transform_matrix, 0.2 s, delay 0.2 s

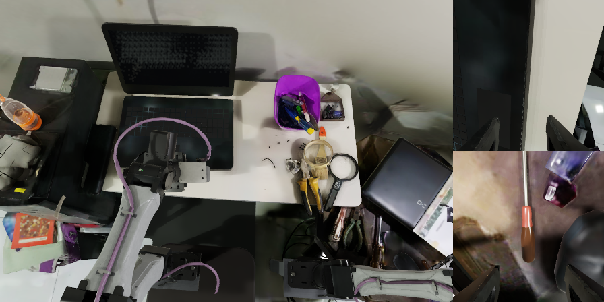R 39 -617 61, 1 -2 -100, -52 85 -2, 50. L 261 195 236, 34 -11 -93, -94 -10 -33, 35. Camera 56 58 1003, 33 1 -94, 6 -100 1
right matrix: -0.855 -0.519 0.009 0.039 -0.519 0.854 -0.022 -0.617 0.004 -0.024 -1.000 0.061; gripper: 0.050
left matrix: 0.058 -0.938 0.341 0.261 -0.989 -0.100 -0.107 0.195 0.134 -0.332 -0.934 0.236; gripper: 0.035

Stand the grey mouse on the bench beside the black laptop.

right matrix: -0.913 -0.409 0.007 0.025 -0.409 0.913 0.010 -0.557 -0.011 0.007 -1.000 0.101; gripper: 0.082
left matrix: 0.059 -0.938 0.342 0.260 -0.989 -0.100 -0.106 0.195 0.133 -0.332 -0.934 0.236; gripper: 0.036
